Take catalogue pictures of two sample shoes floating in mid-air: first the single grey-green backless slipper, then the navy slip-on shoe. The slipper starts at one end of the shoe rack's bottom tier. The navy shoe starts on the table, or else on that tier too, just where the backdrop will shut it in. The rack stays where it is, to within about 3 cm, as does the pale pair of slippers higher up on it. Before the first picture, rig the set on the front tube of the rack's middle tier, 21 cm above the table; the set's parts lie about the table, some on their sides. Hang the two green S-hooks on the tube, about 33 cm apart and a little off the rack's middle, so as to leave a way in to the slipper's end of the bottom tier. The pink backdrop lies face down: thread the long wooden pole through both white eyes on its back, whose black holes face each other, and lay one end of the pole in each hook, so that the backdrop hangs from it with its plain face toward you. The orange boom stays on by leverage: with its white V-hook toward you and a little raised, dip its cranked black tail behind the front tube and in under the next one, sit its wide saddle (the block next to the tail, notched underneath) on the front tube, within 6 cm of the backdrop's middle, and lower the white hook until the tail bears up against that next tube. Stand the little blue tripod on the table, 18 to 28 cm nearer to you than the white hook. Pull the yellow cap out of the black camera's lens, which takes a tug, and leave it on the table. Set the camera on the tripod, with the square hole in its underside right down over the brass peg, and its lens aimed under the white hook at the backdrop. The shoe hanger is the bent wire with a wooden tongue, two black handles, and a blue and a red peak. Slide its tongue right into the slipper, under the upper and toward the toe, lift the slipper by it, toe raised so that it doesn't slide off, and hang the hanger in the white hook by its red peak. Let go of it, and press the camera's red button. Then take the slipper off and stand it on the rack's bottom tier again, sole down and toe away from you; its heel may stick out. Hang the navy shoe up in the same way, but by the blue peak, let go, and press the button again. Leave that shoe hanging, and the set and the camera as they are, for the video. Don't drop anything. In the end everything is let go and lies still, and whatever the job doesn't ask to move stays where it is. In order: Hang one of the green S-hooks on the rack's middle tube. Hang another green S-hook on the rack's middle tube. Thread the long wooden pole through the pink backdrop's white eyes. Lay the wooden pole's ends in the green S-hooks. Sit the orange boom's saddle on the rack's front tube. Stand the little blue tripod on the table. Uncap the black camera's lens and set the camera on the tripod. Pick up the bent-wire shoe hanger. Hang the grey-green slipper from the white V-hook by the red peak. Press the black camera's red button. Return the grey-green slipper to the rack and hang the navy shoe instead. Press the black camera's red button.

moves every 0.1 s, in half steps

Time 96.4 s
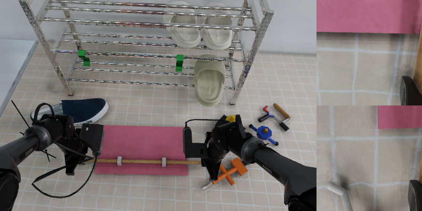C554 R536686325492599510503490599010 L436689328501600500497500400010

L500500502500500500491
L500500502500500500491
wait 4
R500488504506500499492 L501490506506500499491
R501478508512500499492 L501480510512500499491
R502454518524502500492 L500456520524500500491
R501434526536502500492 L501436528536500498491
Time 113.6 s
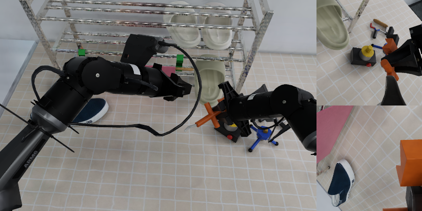C554 R535635344451576543543564436013 L513606339574557536563460433037

R456362561547494523490
R463384550540496520490
R476420537529496513490
R483442528521498508490
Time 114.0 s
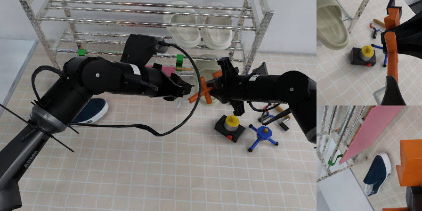C554 R530620352443562554537578450013 L513606339574557536563460433037

R492460517515500505490
R497470510510500503490
R499476506508500503490
R501478506508500501490
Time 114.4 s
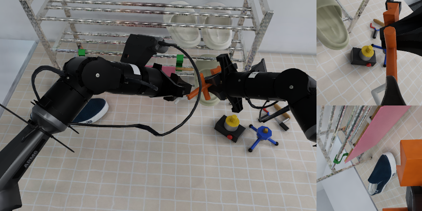C554 R529618352442560555537580452013 L513606339574557536563460433037

R501478506508502501490
R501480506508502501490
R503482506506502501490
R500486502
